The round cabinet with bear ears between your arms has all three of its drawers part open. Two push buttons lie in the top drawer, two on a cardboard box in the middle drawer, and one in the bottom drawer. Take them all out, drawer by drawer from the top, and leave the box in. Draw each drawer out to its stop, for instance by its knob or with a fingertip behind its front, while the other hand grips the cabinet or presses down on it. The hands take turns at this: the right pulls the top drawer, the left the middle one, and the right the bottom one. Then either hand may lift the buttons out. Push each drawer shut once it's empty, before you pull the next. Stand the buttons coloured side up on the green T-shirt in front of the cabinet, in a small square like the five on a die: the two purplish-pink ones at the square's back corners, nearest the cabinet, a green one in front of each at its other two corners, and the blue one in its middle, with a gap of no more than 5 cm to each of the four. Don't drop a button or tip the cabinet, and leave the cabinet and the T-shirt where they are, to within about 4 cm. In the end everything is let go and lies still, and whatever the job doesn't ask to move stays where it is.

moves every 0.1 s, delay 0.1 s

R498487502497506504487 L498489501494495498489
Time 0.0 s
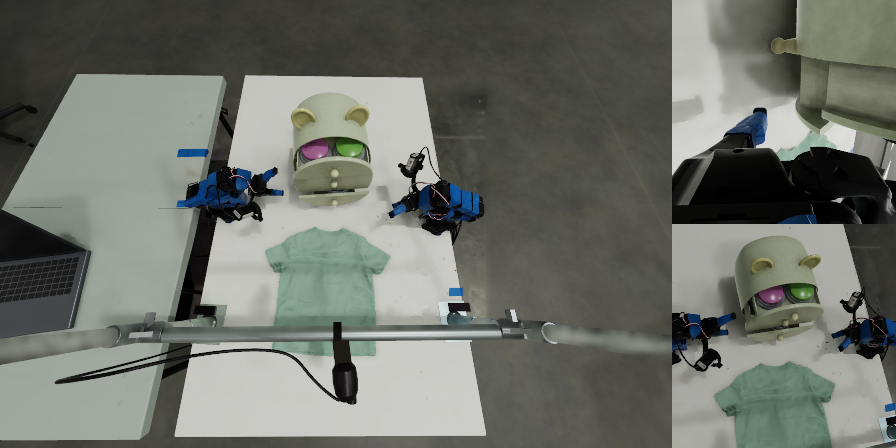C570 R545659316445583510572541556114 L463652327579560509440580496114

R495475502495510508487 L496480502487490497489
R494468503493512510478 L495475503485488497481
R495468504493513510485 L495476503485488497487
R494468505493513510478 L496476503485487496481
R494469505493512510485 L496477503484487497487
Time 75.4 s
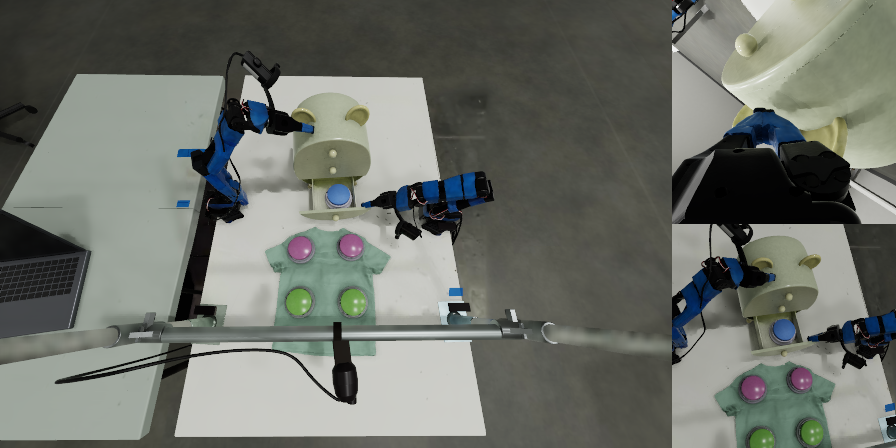C570 R525655319423563510438430465000 L485604346584547527553442438000

R495472509505499497508 L488492474509515504500
R489473504508494496514 L487495471510517504500
R486482501509491493508 L486495472511517502500
R484491498509489491518 L489505474510517504500
R481494497509487491513 L489510476510517504500
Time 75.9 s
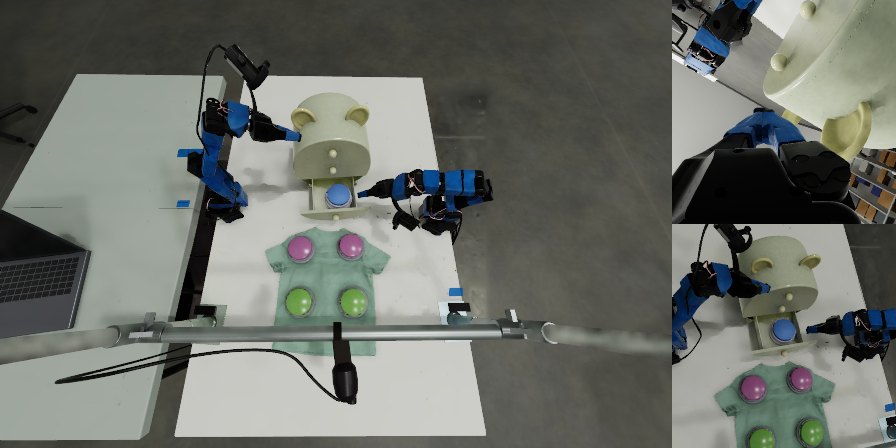C570 R520644322427567512436439453018 L479602333586550513537458417000

R481496497509487490520 L489514478511517503500
R481496496509486491513 L490516478511517502500
R480497495509486491519 L491517478510517502500
R480496495509486491513 L492515479510517502500
R480496496509485491520 L492514479510517501500
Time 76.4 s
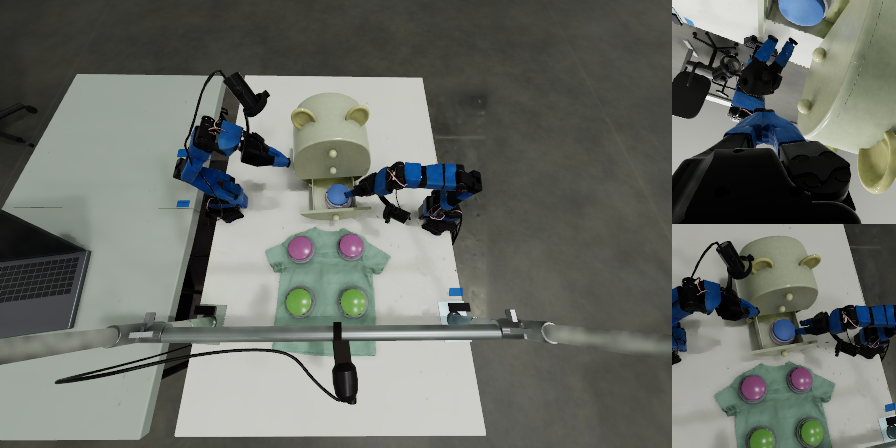C570 R510642321436577508440458432047 L473610323585553498514475404000

R479496496508485491514 L492514479510518501500
R481498496507487491519 L492514481510517501500
R484500496506488493513 L493511483508515500500
R488501497505491495508 L495508487506511499500
R491504498503494497507 L497506490505509499500
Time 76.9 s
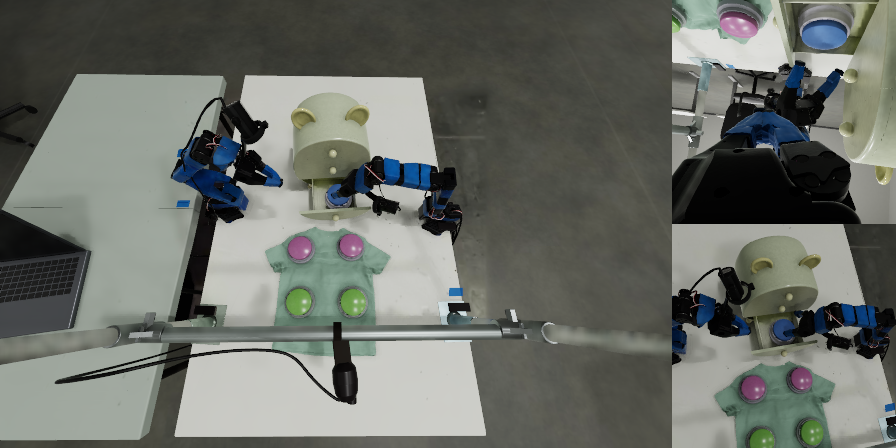C570 R501641321445583506450473418070 L469615315582555485489489401000

R494507499502496497506 L497506491504508500500
R496508499502497497500 L497504492503507500500
R497506499502497498500 L498504493503506499500
R497506500502497498500 L498504493503506499500
R496505501502497499500 L498504493504506500500
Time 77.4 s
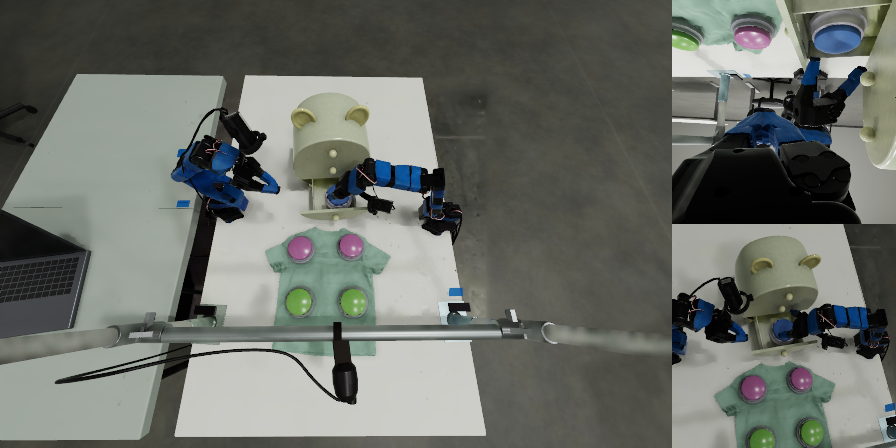C570 R499644321448585506452476416076 L468618312581555480480494402000

R496505501502498499500 L498503494503506500500
R498502500 L499502496502504500500
L500501497
L500501498
R500499498 L500501498
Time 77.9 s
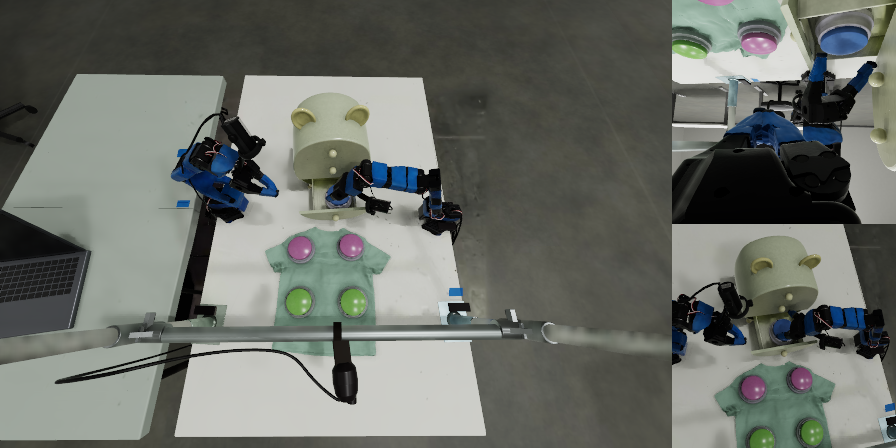C570 R498646321449586506452477415076 L468618311580556479477496403000

hold
L500500498
L501500498
L500500498
L500500498
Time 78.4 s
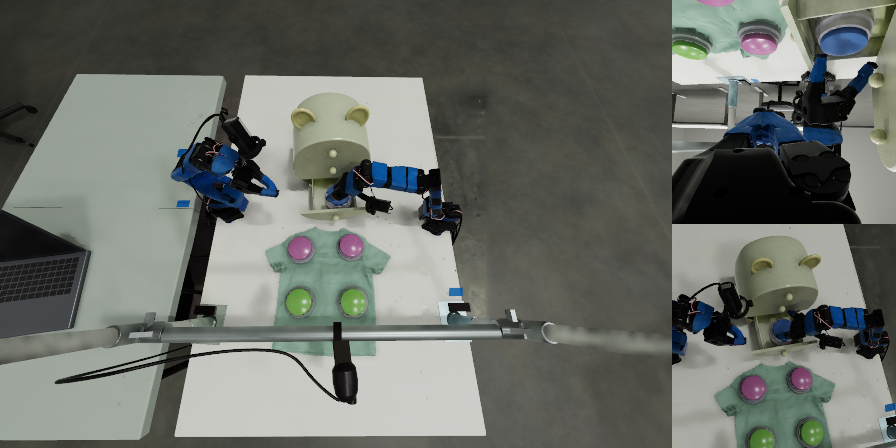C570 R498645321448585506453478414076 L468618311580556479477496403000

L500500498
L500500498
L500501498
L500501498
R500508497500499500500 L503508494506507498500
R501516495 L506516489511512497500
R503520497 L506520487512514497500
R503516499 L506520487513514496500
R502515500 L505520487513514496500
R502514501 L505520487513514496500
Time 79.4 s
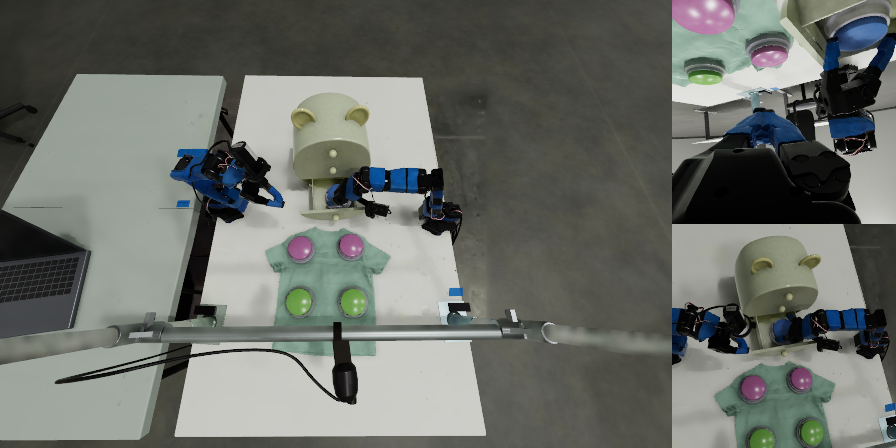C570 R499654321449586505454478414076 L471627306578556472456518412000

R502512501 L506520488513514496500
R501510501 L506521488513514496500
R501507500500500499468 L505523487513514496500
R502506500500500498468 L505525487513514497500
R502497499499500498473 L505523487512512497500
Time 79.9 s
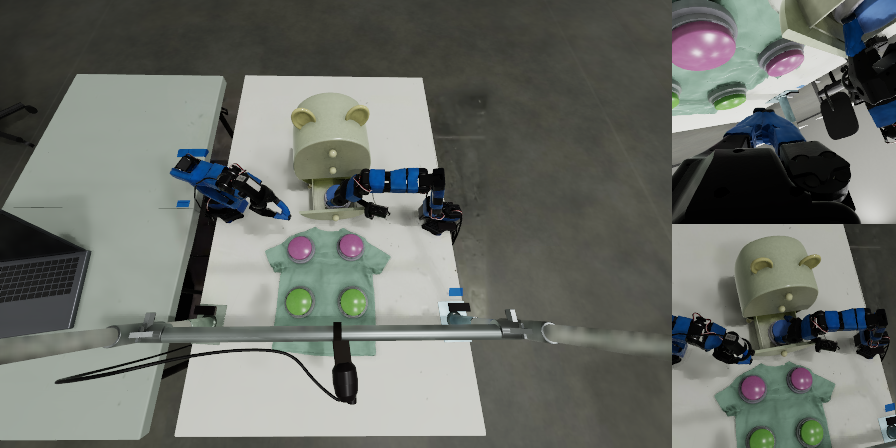C570 R498654322446584506454477414072 L474636300578553467442541429000

R503489499499500498473 L504521489511511499500
R502486499500500498473 L502518491509509499500
R500489500 L501512495506505500500
R498489500 L499507497503503501500
R499488499 L499504498
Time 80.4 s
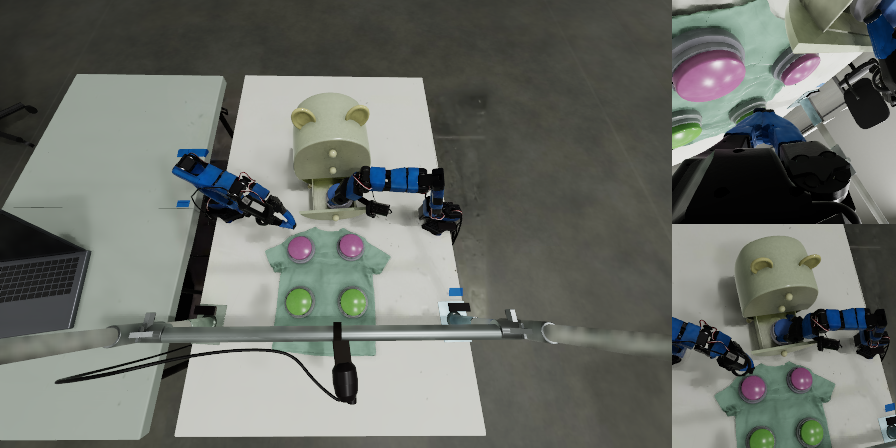C570 R500652321451587506453479414072 L476641297576554465437550441000

R499487500 L499503498
R499489500 L499504498
R499490500 L499504498
R499490500 L499504498
R499491500 L499504498
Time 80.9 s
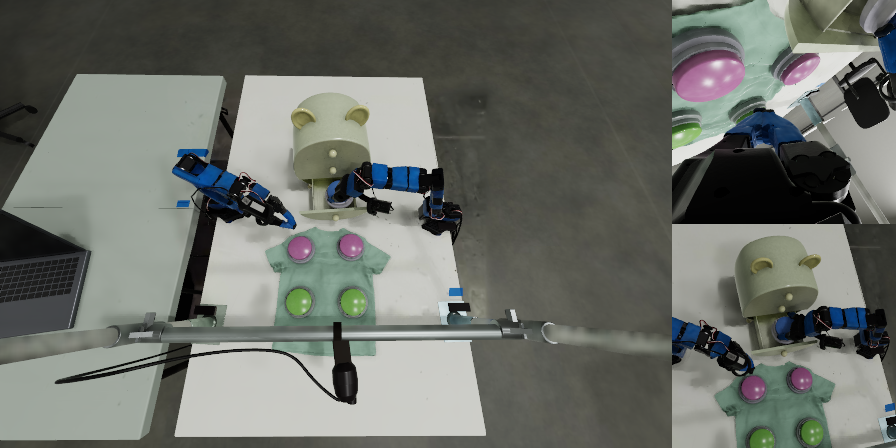C570 R499648321450587506453479414072 L476641297577554465437550440000

R499493500 L499504498
R499495500 L499504498
R500498500 L499504498
R499497500 L499504498
R499497500 L499504498
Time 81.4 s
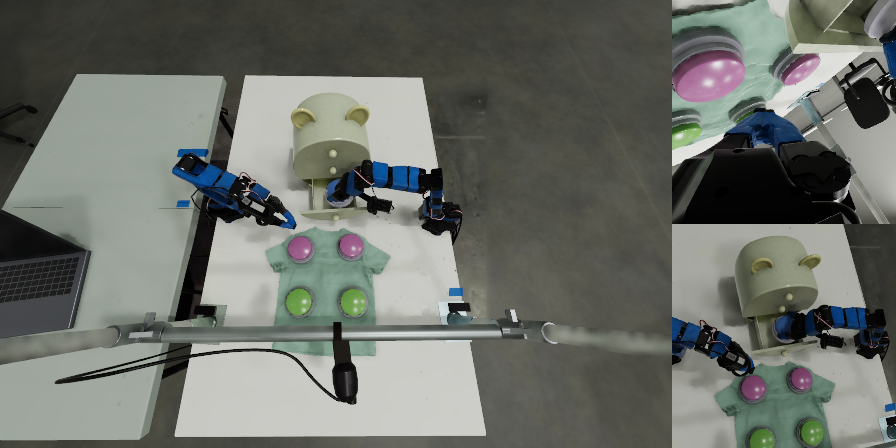C570 R499646321450587506453479414072 L476641297577554465437550441000

R500497500 L499503498
R500498500 L499502499
R500498500
R500498500 L499502499
R500498500 L499502499
R500498500
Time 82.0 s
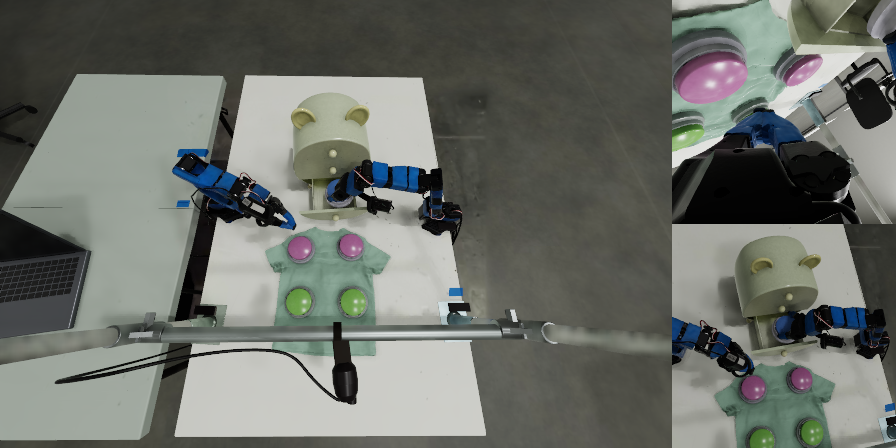C570 R499646321450587506453479414072 L476642297576554464436550441000

R500498500
R500498500
R500498500
R500498500
R504483498
R508469496
R503474497500499504490
R499486483501493504490
R499491469501487503490
